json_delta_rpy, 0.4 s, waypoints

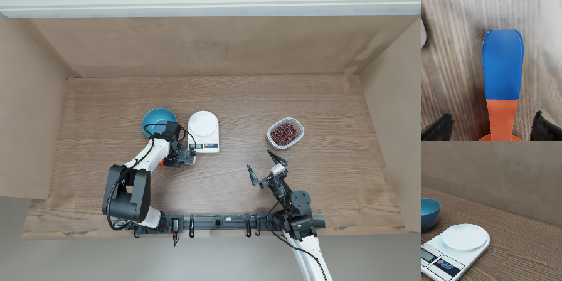R 216 -145 226, 85 53 2, 52 -84 12, 91. L 277 192 42, 2 -1 -100, -99 13 -2, 50. Camera 38 26 912, 35 1 -94, -2 -100 -1

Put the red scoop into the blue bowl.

{"right": {"position": {"x": 0.0, "y": 0.0, "z": 0.2}}, "left": {"position": {"x": -6.0, "y": 2.1, "z": -20.0}, "rotation": {"roll": 0.6, "pitch": 2.4, "yaw": 0.0}}}
